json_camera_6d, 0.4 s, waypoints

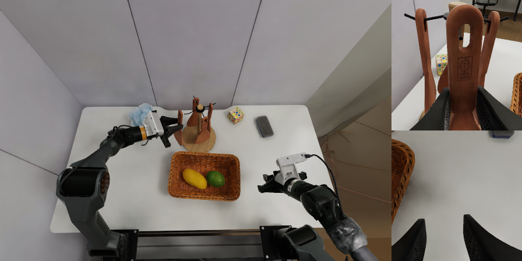R 267 161 724, -16 -4 99, 96 -25 15, 35. L -69 -26 799, 89 -24 39, 41 80 -45, 25. Camera 915, 1 -46 -89
{"right": {"position": [0.267, 0.161, 0.724], "rotation": [-0.241, -0.967, -0.078, 0.957, -0.250, 0.146], "gripper": 0.035}, "left": {"position": [-0.069, -0.026, 0.799], "rotation": [0.208, -0.556, -0.805, 0.408, 0.797, -0.445], "gripper": 0.025}}

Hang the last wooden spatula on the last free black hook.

{"right": {"position": [0.267, 0.161, 0.725], "rotation": [-0.241, -0.967, -0.079, 0.957, -0.250, 0.147], "gripper": 0.034}, "left": {"position": [-0.069, -0.024, 0.807], "rotation": [0.193, -0.545, -0.816, 0.410, 0.800, -0.438], "gripper": 0.000}}
